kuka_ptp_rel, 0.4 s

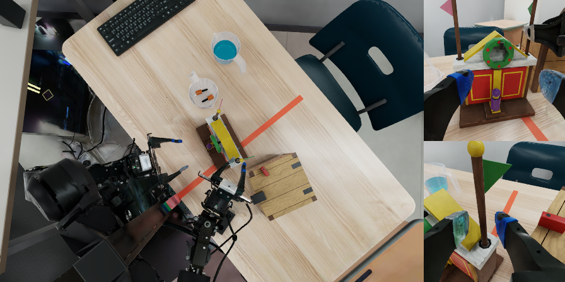R joints -7 20 -38 91 16 -15 10, 309 -26 177, 91 39 -16, 40 -92 0, 26. L joints 30 -23 26 79 -11 3 -55, 200 89 160, 91 -40 11, -40 -92 2, 69. Camera 251 21 1074, 4 5 -100, 78 -62 0

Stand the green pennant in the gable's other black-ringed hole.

R: PTP_REL {A1 -8.06, A2 5.22, A3 0.49, A4 7.90, A5 0.01, A6 -1.71, A7 2.21}
R: GRIP(65.9)
L: GRIP(70.2)
